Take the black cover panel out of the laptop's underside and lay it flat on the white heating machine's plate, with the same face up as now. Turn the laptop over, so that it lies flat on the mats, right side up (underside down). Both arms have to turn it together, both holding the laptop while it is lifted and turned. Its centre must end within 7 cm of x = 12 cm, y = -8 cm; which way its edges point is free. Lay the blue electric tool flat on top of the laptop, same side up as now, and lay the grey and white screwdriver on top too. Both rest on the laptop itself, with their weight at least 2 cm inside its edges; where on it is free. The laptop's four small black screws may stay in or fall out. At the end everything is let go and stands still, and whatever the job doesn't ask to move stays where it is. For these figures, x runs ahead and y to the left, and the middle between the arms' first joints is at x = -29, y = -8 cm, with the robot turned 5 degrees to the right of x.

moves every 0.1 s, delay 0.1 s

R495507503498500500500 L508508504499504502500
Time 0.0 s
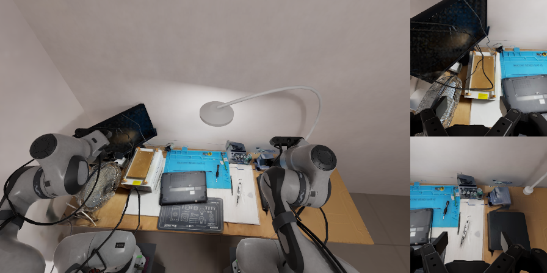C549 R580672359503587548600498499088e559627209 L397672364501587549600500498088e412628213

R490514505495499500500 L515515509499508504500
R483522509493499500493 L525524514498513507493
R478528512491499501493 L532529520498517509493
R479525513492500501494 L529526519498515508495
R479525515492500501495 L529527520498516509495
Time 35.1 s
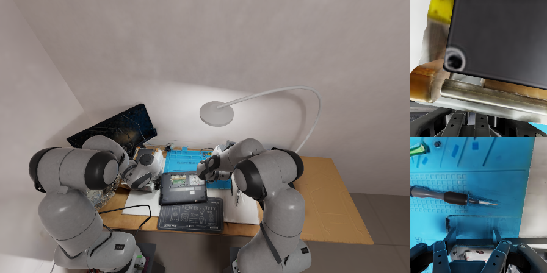C549 R511770390482598505500505400066e550617318 L433769377498599512483488598010e413609313

R472498492 L530498501501500495500
R470495491 L534494502501499495500
R469492490 L538491502500499495500
R471487490499502501500 L540485502500498495500
R472481489499503501500 L542479502501499495500
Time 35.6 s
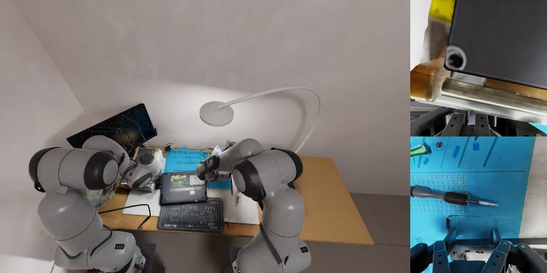C549 R511770390483598505501505400066e549617318 L433769376498599511481489598010e413609313

R474475488498504501500 L543473502502500495500
R475470488498504501500 L544467503503501495500
R477466487498504501500 L545464503503502495500
R477463486497504501500 L545463503504502495500
R478464484497504501500 L545465502504503495500
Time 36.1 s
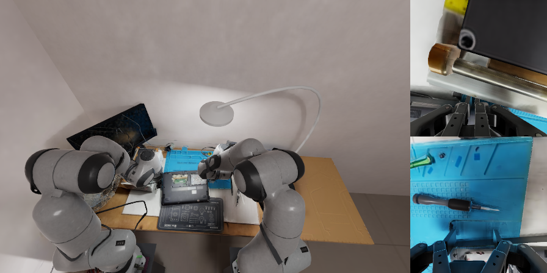C549 R514768391484599505499504400066e550616317 L436766376501600507475493597010e412608310

R478466483497504502500 L545469501504503495500
R479468483497504502500 L546473500503503495500
R480470483496504502500 L546475500503503495500
R479471483496504502500 L545477501502503494500
R477471483496504502500 L543478503502503494500
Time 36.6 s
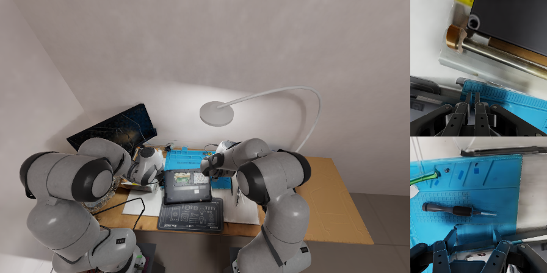C549 R519764390484599503496503400066e551614313 L440761376504600506473495596010e413606305

R474472483496503502500 L539479506501503493500
R472472482496503502500 L536480508501504493500
R471472482496502503500 L534481511500504492507
R471473482496502503500 L533481513499504492507
R470473482496502503500 L532481515499504492519
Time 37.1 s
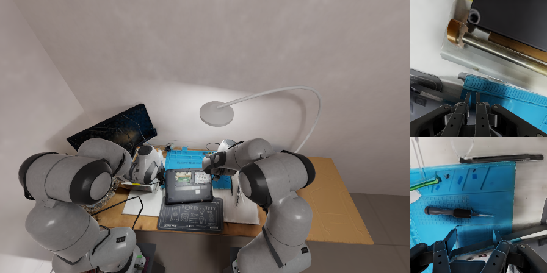C549 R520761389484599501495500400066e552612311 L442759377510599504472499596017e413605304

R471474482497502503500 L532482515499504492514
R470475482497501504500 L533483514499505490525
R470475482497500506500 L534485512499506489515
R469476482496498509500 L535486510500508487528
R467476482496495511500 L537486508500510485518
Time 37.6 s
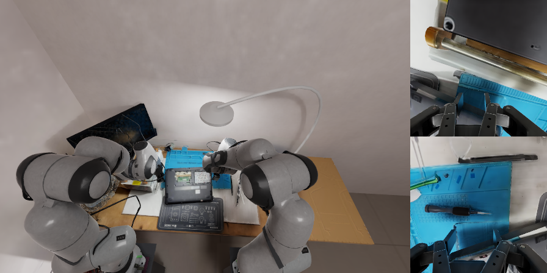C549 R520759389482598500495499400066e553611310 L441757380516599502474502597044e412605304

R467476482496493513500 L539486505501511484521
R466477483497491515500 L540486503501512483512
R465477483496490516500 L540485503501512482511
R465478484496490516500 L540485502501512482500
R466478484496489516500 L540484502501513481500
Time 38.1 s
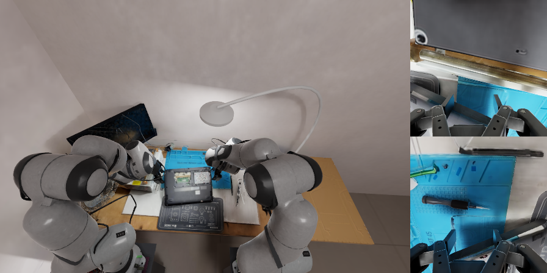C549 R518757387469595497505498400066e556611310 L441756381530595501486503599070e410606305

R467478485496488516500 L539483502501514481500
R469479485495486515500 L537482501501516481500
R471479486495485515500 L536481501501517482500
R474479488495484514500 L532482499501517483500
R476480491495485514500 L528483498501517483500
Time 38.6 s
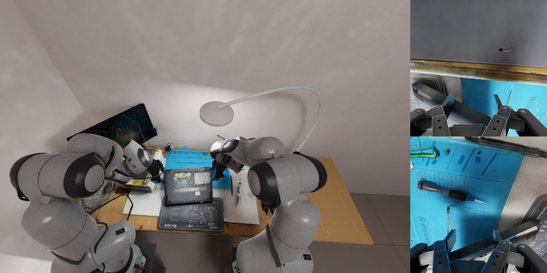C549 R517755385457590489522499403066e559611310 L444754380543590495504504600070e407606306

R480482493495486513500 L523484497501515484500
R484484493496486512500 L519485496501514485500
R489486493496488511500 L515486495501512486500
R493487492496489510500 L511487494501511487500
R495485489496491510500 L508486491501509487500
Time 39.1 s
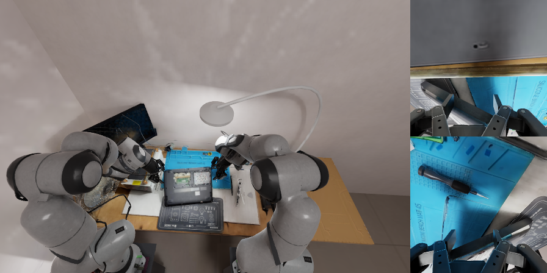C549 R516752385449584480535499406066e562612313 L445752378552585487518504598070e404607308

R497483486496492510500 L505485487501508486500
R498480481495495511500 L506482482501505485500
R499478477494497511500 L506480478500504485500
R499476474493499512500 L507478474499501486500
R499473471492502512500 L508476471498499487500
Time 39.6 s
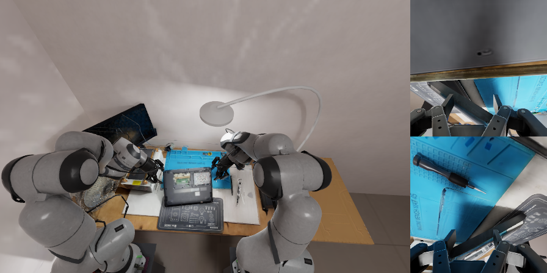C549 R517749382441577475540500408066e565613314 L445748375562577483522503597070e402607307

R498472470490506512500 L509475471497496489500
R497471470488509512500 L509474471495493491500
R497471471486512512500 L510475472493490493494
R496470472484515512500 L510475473491487495494
R496471473482517512500 L511476474489485496493
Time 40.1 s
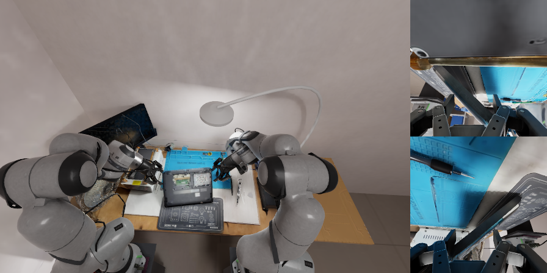C549 R515744378428564474530496405066e567612313 L446742371570569484514509599066e402606304

R495471474481518511500 L512477474488484497500
R494472475482516509493 L513478475489485497500
R494473475482514507493 L514479474489487498500
R492475474484510505493 L516481475490491498500
R489477470485506503500 L518483475491494498500
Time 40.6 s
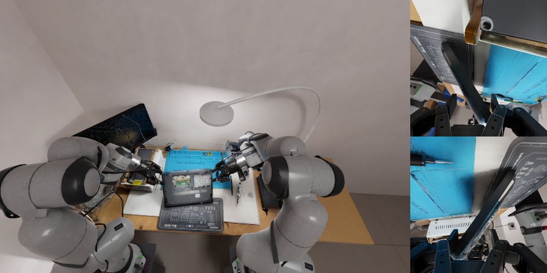C549 R513738374414548480511480403059e570612311 L449736367575565487494525597062e408603297

R488479470487503501500 L520485476492496498494
R487481469487501500500 L522487476493498497494
R488482470489500499475 L521488477494499498473
R490484471490500499475 L520489476494500498477
R493485472491500498460 L516490477496501498460
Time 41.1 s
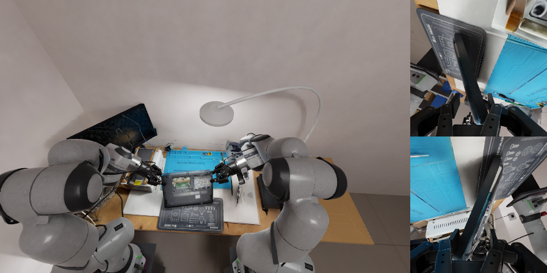C549 R511735370413544479508470405050e570610309 L451733364576564485491534594046e410602294

R495486472492499498463 L513491477497501498466
R497487471493499499465 L511493477498501499465
R498488471494499499470 L510495479499501499467
R499489473495498499471 L509497480500501499468
R499490474495498499472 L508498482500501499470
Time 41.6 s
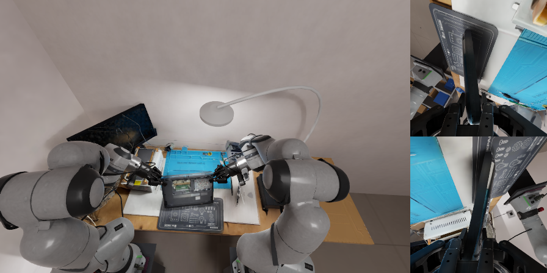C549 R511732367413544478507466406028e569609307 L452730360576562482491539592030e413601291

R499491477496498499472 L507500484501501500470
R499492479496498499473 L507501486501501500471
R498493480496499499490 L507502488
R498493481496499499490 L507502489
R498493481496499499490 L507503489
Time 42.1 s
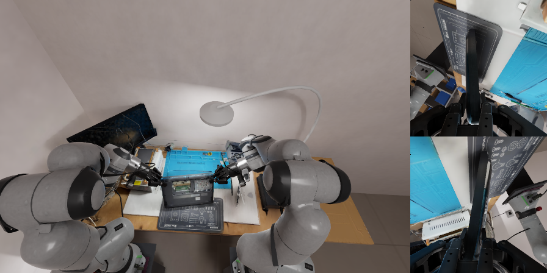C549 R511732366413543477507465406026e568608304 L452729358577561481491540591027e415601288

R498493481496499499490 L507503489
R498493481496499499490 L507503489
R498494481496499499490 L507503489
R498488482501499499490 L506497492507502500490
R498482484506500500490 L506491495511503501490
R497474486513502500490 L505484500519504501490
R496467489520503501490 L504477507526505502490
R495464495526505501490 L503474516532505502490
R495463499529506501490 L503472522536505503490
R495468499530507500490 L503476523535505502490
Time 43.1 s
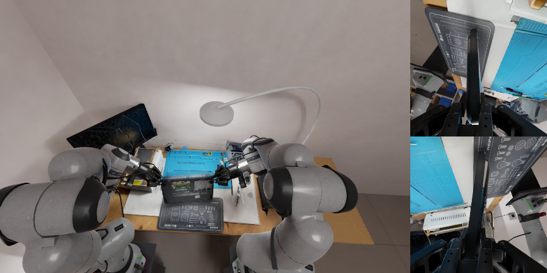C549 R511727365412545488505485401024e566604296 L452725360575565489497519598026e420601282

R495473498530508500477 L504481521534505500490
R495479497530508499477 L504487520533505499490
R495484497529508499477 L504490520532506498490
R495488498529508499490 L505493521532506498490
R495490499529507499490 L505495522532506497490
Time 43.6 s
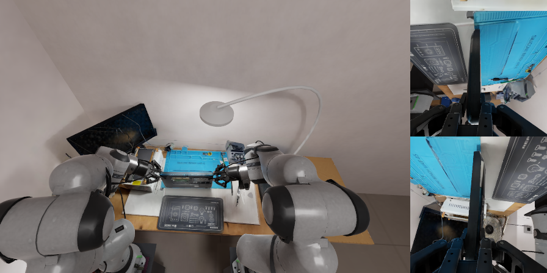C549 R510725367412546513496520402023e561601284 L451724367574567508505483598026e424601276

R496494501529507499490 L506498523533506497490
R496498502530507498490 L507502523533506496490
R496502502529506498490 L507507523532506496490
R496506502528506497490 L507510522531505496490
R496508501525504497490 L507512519528503496490
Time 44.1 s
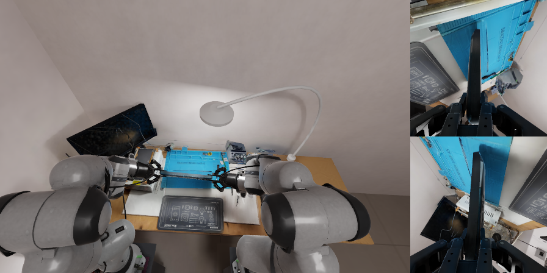C549 R510729369416540536489552415023e560601282 L450729374577559524512450586026e420601280

R495510501522503498490 L506513516525501497490
R495509499516501498490 L505510511520499498490
R494506497512499500490 L504506508517498499490
R493503496509498500490 L503502506514497500490
R492500494508498501490 L502498505513496501490
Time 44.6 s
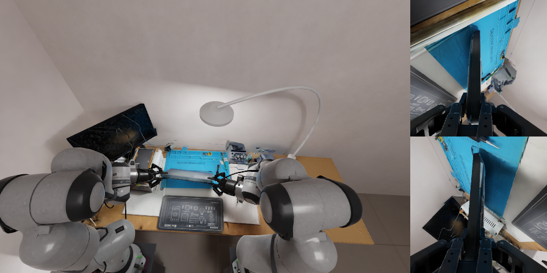C549 R510735368419538544490566425023e561602288 L450736374579553532512436576026e414601289

R491499493506498502490 L501499505512495502490
R490499491505497502490 L500500505511495502490
R489500490504497503490 L499501504511495502490
R488501489503497503490 L497502504510494503490
R487502487503497503490 L496504503510494503490
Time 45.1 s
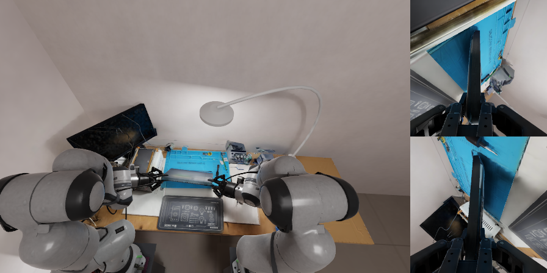C549 R510739367420538546493571430023e562603292 L451739372577550538510430571026e414601290

R486503486503496503490 L495506503509494503490
R485504485503495502490 L495508501509495504490
R485505484503494501490 L494510500509495504490
R484508482504491499490 L494513497509497505490
R484511480505489497490 L494516494509500506490
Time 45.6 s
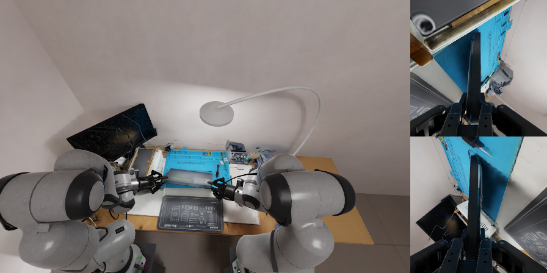C549 R510742364419538545496574433023e563604296 L450741370575549544510426566026e413601291

R484514477506487494490 L495518491509502508490
R483517474507484491490 L495521489509504509490
R483519473507483490490 L495523487509504510490
R483522471507481489490 L496526484509505510490
R483524471507481488490 L496528483509505511490
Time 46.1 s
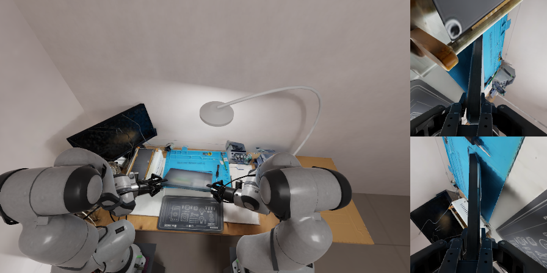C549 R509746361419540542507580440026e564605299 L449746368575549545515421560027e410602295

R483525471507481488490 L497529483508505511490
R483526472507482489490 L497530483508505511490
R483527473507482489490 L498530483507504512490
R484527474506481489490 L499529483506504511490
R484526475505481489490 L500528484504504511477
